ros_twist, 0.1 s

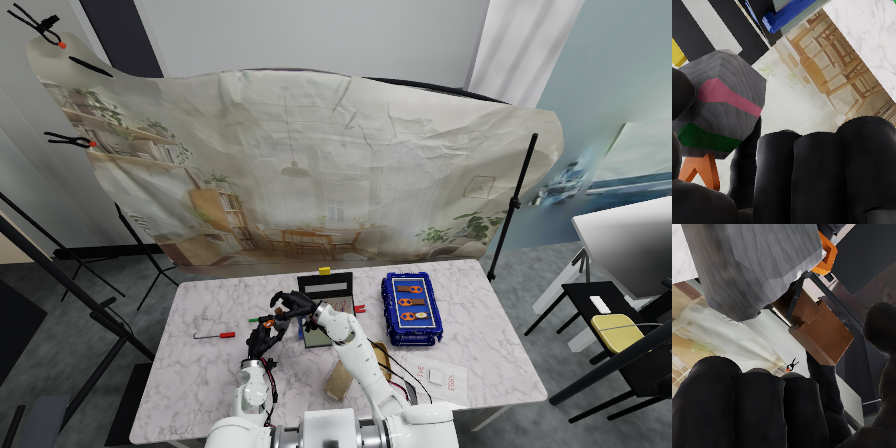R 433 171 362, -39 92 -3, -92 -39 2, 32, tips -19 -135 198, -7 -171 193, -30 -137 94, -13 -136 82, 2 -128 80. L 423 171 267, 46 -89 -2, 88 46 -13, 43, tips -41 139 190, -29 184 186, -29 139 86, -18 136 76, 1 131 70. Camera -122 -17 1337, 70 -4 -71, -8 -100 -2

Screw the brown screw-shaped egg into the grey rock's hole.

right_twist: {linear: {x: -0.007, y: 0.006, z: 0.006}, angular: {x: 0.09, y: 0.06, z: 0.66}}
right_gripper: {position: 0.036}
right_thumb: {thumb_x: 0.000, thumb_y: 0.000, thumb_z: 0.000}
right_index: {index_x: 0.000, index_y: 0.000, index_z: 0.000}
right_middle: {middle_x: 0.000, middle_y: 0.000, middle_z: 0.000}
right_ring: {ring_x: 0.000, ring_y: 0.000, ring_z: 0.000}
right_little: {little_x: 0.000, little_y: 0.000, little_z: 0.000}
left_twist: {linear: {x: 0.004, y: 0.002, z: 0.000}, angular: {x: -0.06, y: -0.03, z: -0.65}}
left_gripper: {position: 0.021}
left_thumb: {thumb_x: 0.000, thumb_y: 0.000, thumb_z: 0.000}
left_index: {index_x: 0.000, index_y: 0.000, index_z: 0.000}
left_middle: {middle_x: 0.000, middle_y: 0.000, middle_z: 0.000}
left_ring: {ring_x: 0.000, ring_y: 0.000, ring_z: 0.000}
left_little: {little_x: 0.000, little_y: 0.000, little_z: 0.000}
